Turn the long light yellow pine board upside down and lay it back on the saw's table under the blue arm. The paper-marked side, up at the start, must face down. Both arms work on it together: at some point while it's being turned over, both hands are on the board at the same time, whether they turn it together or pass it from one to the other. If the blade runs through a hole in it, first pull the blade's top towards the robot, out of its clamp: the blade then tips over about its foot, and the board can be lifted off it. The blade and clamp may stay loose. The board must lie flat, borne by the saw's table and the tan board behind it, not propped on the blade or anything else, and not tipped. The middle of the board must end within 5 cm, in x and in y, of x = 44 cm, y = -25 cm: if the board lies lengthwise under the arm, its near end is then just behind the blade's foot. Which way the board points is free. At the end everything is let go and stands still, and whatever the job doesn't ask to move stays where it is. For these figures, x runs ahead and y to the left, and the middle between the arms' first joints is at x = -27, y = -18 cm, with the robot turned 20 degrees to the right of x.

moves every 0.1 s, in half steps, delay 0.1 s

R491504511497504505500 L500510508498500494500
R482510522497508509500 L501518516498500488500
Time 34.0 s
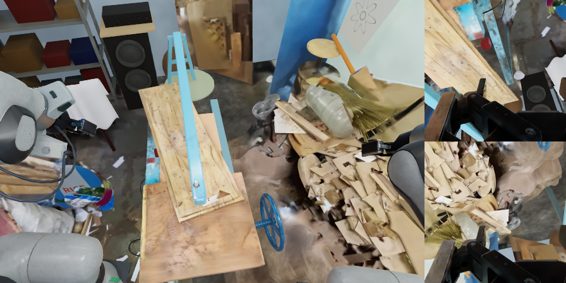C551 R616642354503589546401497512088e586599208 L397644377504589545401498512088e395599228

R463518543491516518494 L500534534497502476500
R447522565489520524494 L505548549496502468500
R435524581486524529489 L508558560495506462500
R434522591485524532495 L512562567492508461500
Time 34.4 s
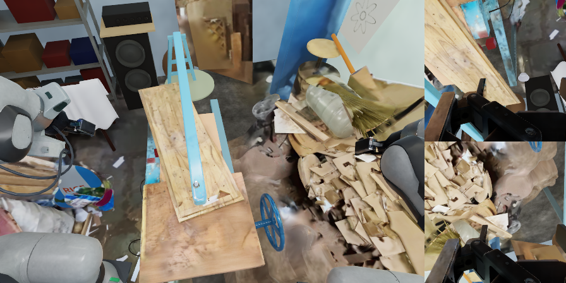C551 R612646357499590543402490519082e587595212 L395648380512589544401508510088e393596232

R441518587486522529495 L513554563493508464500
R441518587486524529495 L512550565493506464495
R439518588486526529495 L509546569495506464495
R443514580488524529495 L505538565496506466500
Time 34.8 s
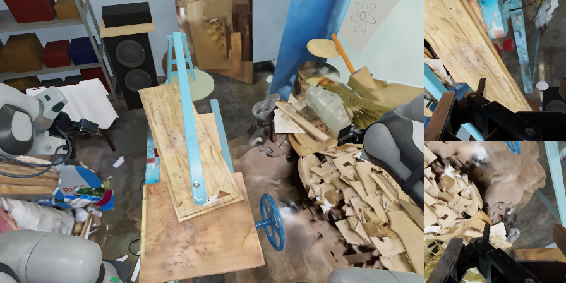C551 R603651367491592537407478531075e590584225 L397658386530587540404527511085e385588242

R439514581488524529494 L504540568496506466500
R438516584488524529495 L503544570496506466500
R441514579487524527495 L502540568495504470500
R440516583488524529495 L500544569495504470500
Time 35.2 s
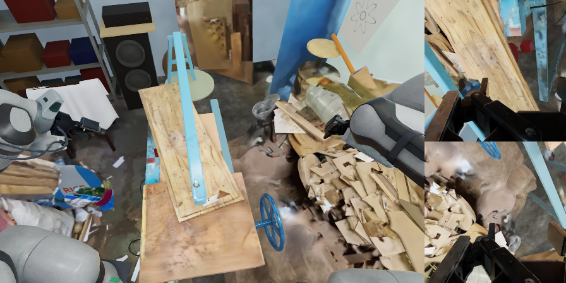C551 R594655378481593532416468544067e592577239 L397667394548580536413548512083e376583257

R437518586489526531495 L500546573494504468500
R442516583490524528495 L498544570497504471500
R440518583488524529495 L496548570496504472500
R437518586486524529495 L498550570495504470500
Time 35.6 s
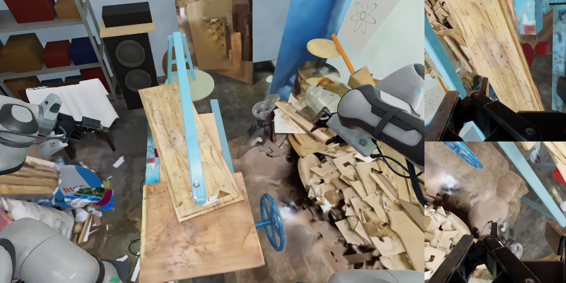C551 R587659386473592529426461554062e593574251 L398673401560572534421561511083e370580270

R439516581487524527495 L499544565496504472500
R439518586487524527494 L498548568496506472494
R437520588488526529494 L497544566496506474494
R452512569492520521495 L497532557499504482495
